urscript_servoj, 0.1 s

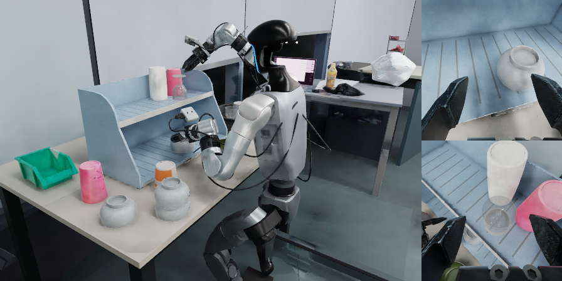R joints -118 -48 53 43 57 74 41, 410 -83 330, 59 50 -63, 65 -76 -1, 76. L joints -24 30 -14 -40 -65 60 45, 323 68 108, 86 -27 -43, -29 -96 1, 74. Camera -343 922 528, 49 -78 -37, -85 -53 0
servoj([-2.0607, -0.8418, 0.9329, 0.7433, 0.9896, 1.2992, 0.7139]) # right
rq_move(24) # right
servoj([-0.4206, 0.5205, -0.2364, -0.6978, -1.1302, 1.0444, 0.7777]) # left
rq_move(29) # left

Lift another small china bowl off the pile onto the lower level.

servoj([-2.1218, -0.8757, 0.9827, 0.7395, 0.9579, 1.3346, 0.7849]) # right
rq_move(23) # right
servoj([-0.2583, 0.6487, -0.0970, -0.7690, -1.1221, 0.9554, 0.6323]) # left
rq_move(30) # left
